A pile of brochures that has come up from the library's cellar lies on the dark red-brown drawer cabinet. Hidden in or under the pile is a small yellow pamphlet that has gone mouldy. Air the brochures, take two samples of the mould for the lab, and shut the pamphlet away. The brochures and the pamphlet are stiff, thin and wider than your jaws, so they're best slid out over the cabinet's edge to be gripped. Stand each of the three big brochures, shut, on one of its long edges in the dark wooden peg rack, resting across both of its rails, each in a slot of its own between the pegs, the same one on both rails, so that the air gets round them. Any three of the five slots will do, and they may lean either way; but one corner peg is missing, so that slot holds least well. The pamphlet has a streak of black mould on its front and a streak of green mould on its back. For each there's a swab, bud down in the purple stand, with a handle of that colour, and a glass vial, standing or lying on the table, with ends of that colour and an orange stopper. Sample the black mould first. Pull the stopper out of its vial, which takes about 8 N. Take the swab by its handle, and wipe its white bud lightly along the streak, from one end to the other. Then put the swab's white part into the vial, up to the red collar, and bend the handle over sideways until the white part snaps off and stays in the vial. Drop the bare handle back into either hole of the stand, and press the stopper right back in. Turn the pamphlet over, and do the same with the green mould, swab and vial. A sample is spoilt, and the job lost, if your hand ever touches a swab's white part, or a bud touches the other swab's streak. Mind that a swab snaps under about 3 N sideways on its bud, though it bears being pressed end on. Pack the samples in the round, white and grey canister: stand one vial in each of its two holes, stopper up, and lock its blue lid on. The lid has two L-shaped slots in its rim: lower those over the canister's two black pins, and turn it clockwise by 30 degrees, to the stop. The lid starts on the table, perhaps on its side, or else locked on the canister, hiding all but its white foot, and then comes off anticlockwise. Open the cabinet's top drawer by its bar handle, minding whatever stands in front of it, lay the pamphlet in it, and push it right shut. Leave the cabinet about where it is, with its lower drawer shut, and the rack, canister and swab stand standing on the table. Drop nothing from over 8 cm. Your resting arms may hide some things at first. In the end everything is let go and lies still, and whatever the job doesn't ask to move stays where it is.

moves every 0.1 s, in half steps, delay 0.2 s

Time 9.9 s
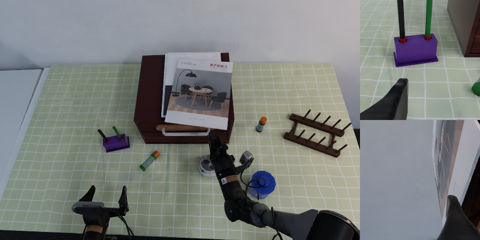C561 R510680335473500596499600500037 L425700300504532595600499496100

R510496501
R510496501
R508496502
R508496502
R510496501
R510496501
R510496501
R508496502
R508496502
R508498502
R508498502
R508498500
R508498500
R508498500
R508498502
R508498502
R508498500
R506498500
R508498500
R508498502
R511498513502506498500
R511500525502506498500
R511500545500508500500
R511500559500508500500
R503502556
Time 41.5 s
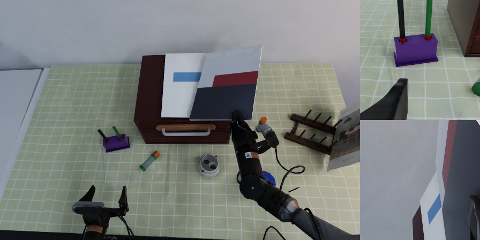C561 R529660344492512599543590493003 L425700300504532595600499496100

R569436484502508472498
R557442487503506476498
R563446484503506474498
R571450482500506470498
R555458485503504476498
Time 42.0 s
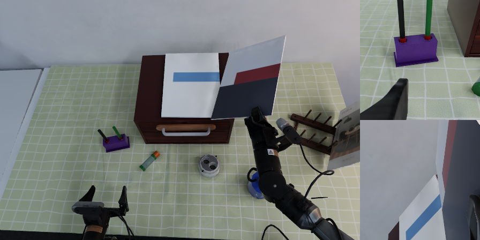C561 R542653342500515599560579488003 L425700300504532595600499496100

R559472485501504474498
R565484482500504470498
R555490483501502474498
R559502483496504472498
R563508482494504470498
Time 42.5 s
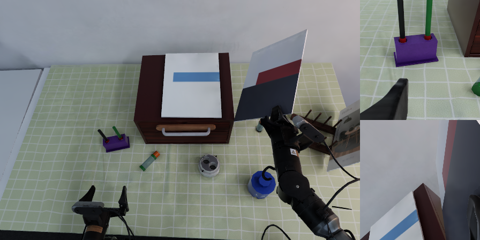C561 R556650340508517598574565483003 L425700300504532595600499496100

R555504483497504474498
R557506483494504472498
R563508480494506470498
R555506483495504474498
R557508483492506472498
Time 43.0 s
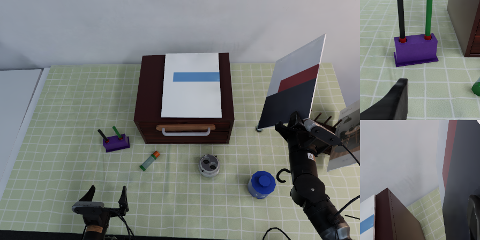C561 R569655337517521596584547475003 L425700300504532595600499496100

R563508482490506470498
R553504483493504474498
R557508483491504474498
R557508483491504474498
R553506483491504476498
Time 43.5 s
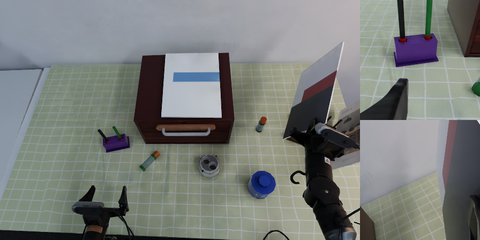C561 R583660335528526593590527466003 L425700300504532595600499496100

R545504485491504480498
R536500490493502482498
R530500492495502486498
R524502495495500488498
R520500495495500490498
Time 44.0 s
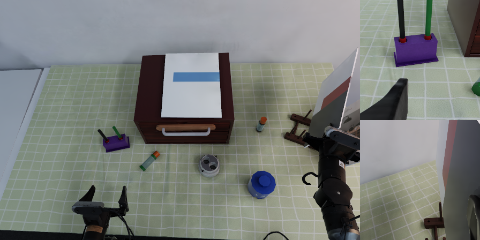C561 R594664332536529589591511460003 L425700300504532595600499496100

R514498497496498492498
R512498497498498492498
R512498497498500494498
R512498497
R512496499498500496498
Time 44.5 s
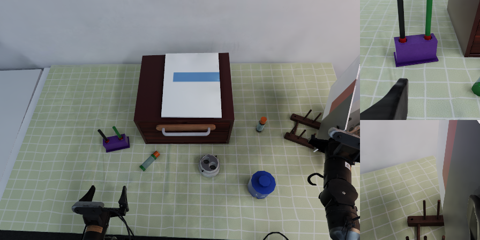C561 R599666331539531587591503458003 L425700300504532595600499496100

R506496500
R500492500
R496488502
R496488502
R496488502
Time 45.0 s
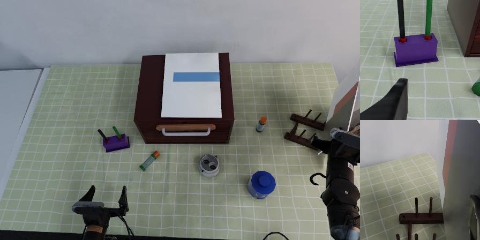C561 R601667330541533585590499457003 L425700300504532595600499496100

R496486502
R496486502
R496488502
R496486502
R494486502
R496486502
R496486502
R496486502
R496486502
R494486502
R496486502
R496488502
R496486502
R496486500
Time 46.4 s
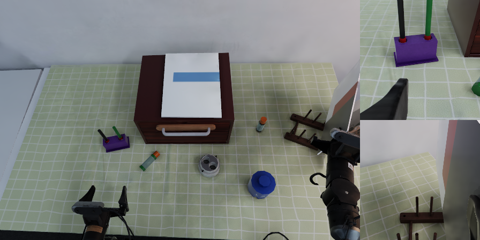C561 R601667330540533585591500457003 L425700300504532595600499496100

R496486502
R498488502
R498486502
R496486502
R496486500
R498486500
